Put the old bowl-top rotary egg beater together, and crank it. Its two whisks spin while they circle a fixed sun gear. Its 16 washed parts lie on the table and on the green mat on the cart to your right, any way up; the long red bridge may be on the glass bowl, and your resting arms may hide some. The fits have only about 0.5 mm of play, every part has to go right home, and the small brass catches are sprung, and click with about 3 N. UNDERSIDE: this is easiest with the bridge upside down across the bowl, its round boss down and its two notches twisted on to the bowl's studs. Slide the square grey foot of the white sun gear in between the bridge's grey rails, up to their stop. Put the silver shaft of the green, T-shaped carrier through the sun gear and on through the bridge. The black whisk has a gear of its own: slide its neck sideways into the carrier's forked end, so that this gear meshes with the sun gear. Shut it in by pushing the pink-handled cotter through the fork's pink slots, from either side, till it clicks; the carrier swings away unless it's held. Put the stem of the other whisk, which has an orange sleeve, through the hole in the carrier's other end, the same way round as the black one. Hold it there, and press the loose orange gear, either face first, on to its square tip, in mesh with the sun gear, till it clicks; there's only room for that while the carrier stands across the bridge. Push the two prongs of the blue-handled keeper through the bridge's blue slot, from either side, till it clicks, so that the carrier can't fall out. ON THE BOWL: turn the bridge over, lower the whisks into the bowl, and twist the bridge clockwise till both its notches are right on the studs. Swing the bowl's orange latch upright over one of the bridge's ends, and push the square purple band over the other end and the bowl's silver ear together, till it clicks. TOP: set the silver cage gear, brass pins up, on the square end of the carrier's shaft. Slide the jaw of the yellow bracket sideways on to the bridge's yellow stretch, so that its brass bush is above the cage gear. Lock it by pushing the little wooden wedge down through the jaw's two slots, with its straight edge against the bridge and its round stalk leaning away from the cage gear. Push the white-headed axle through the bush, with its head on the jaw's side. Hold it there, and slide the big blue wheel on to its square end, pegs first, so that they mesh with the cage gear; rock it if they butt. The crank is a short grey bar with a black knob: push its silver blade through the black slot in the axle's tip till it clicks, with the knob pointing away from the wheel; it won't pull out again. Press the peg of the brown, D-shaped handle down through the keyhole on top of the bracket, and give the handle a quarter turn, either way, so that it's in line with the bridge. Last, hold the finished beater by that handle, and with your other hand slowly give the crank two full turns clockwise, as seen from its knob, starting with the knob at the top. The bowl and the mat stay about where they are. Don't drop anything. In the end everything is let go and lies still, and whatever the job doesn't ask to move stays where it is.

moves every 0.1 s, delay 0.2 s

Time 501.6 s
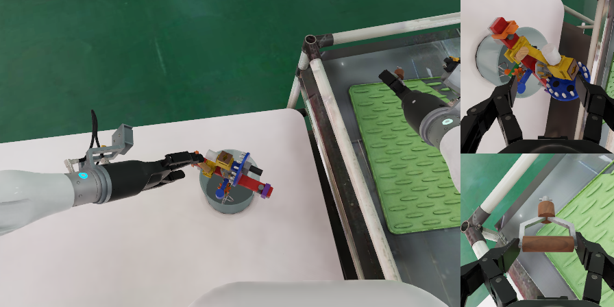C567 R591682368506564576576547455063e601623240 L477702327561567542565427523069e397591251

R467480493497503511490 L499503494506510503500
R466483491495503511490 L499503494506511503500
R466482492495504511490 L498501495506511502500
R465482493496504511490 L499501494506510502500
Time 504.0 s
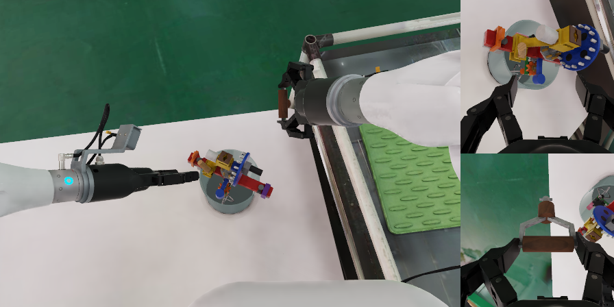C567 R522663344474584548502550413063e580595261 L474704322569565532572437471069e398597252

R469504490492505508490e490486503
R469506492491509509490
R476505494494505506490
R476509493493505507490
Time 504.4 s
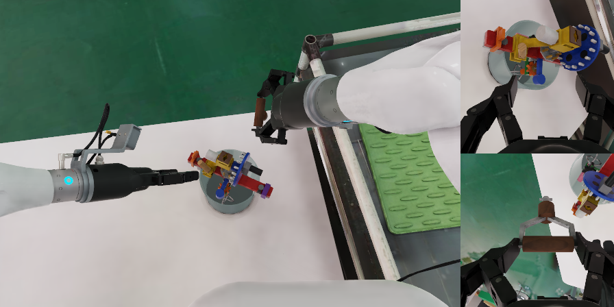C567 R510664340468586541486538409063e575592263 L474704323569565532572437471069e398597252

R475514492489508510490
R472521490487509511490e484501505
R475522492487510510490e484502504
R485524496487509508490
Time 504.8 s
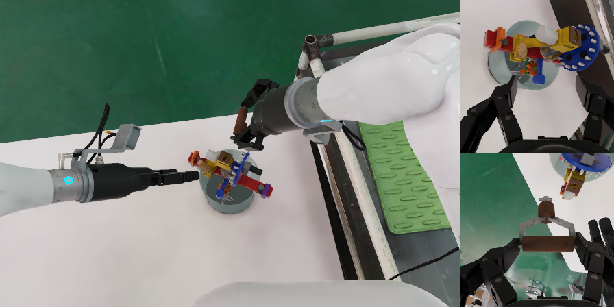C567 R501669336462586532473523407063e569594264 L474704323569565532572437471069e398597252

R489522498489507507490
R492520497491506506490
R493511497495503504490
R496509498
